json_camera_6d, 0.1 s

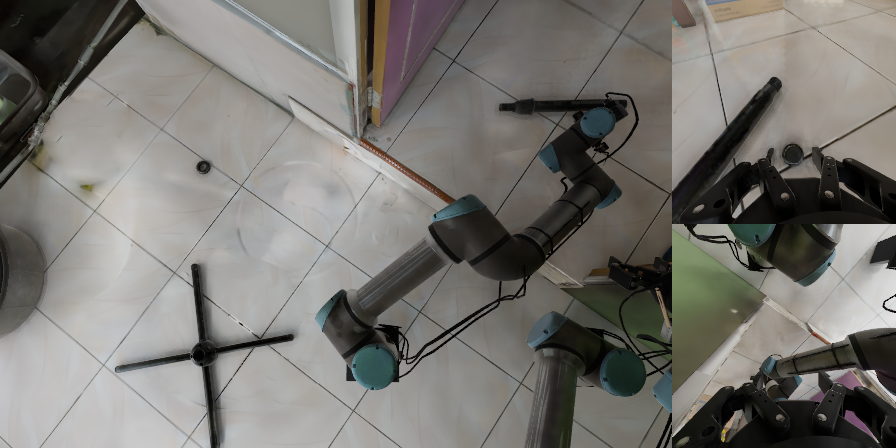R 625 78 853, 5 -34 94, -100 -1 5, 87. L 806 -285 1299, 46 -8 88, 49 86 -17, 63. Camera 1480, -6 -16 -99
{"right": {"position": [0.625, 0.078, 0.853], "rotation": [0.004, 0.941, 0.337, -0.999, -0.014, 0.050], "gripper": 0.087}, "left": {"position": [0.806, -0.285, 1.299], "rotation": [0.743, -0.511, -0.432, 0.487, 0.856, -0.174], "gripper": 0.063}}

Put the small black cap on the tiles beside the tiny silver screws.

{"right": {"position": [0.625, 0.078, 0.853], "rotation": [0.004, 0.941, 0.337, -0.999, -0.014, 0.050], "gripper": 0.087}, "left": {"position": [0.807, -0.284, 1.299], "rotation": [0.743, -0.511, -0.432, 0.488, 0.855, -0.173], "gripper": 0.058}}
